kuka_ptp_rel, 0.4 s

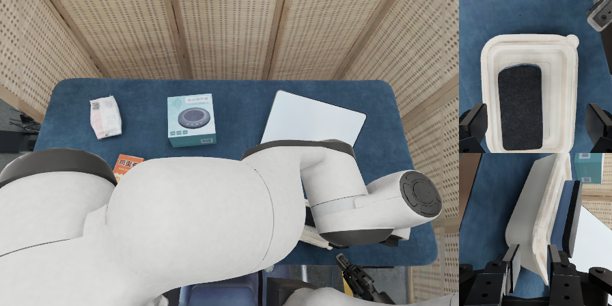R joints -40 30 -46 -166 65 92 30, 150 -340 63, 78 54 -31, 26 17 95, 22. L joints -26 19 -41 -118 17 131 -17, 248 -277 169, 0 0 -100, -97 24 0, 74. Camera 145 -5 847, 38 2 -93, 8 -100 1

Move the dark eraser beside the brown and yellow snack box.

R: PTP_REL {A1 -0.24, A2 0.46, A3 0.23, A4 0.19, A5 0.07, A6 -0.13, A7 -0.20}
L: PTP_REL {A1 -2.03, A2 3.94, A3 3.38, A4 1.18, A5 5.11, A6 -1.77, A7 -2.80}
L: GRIP(74.8)
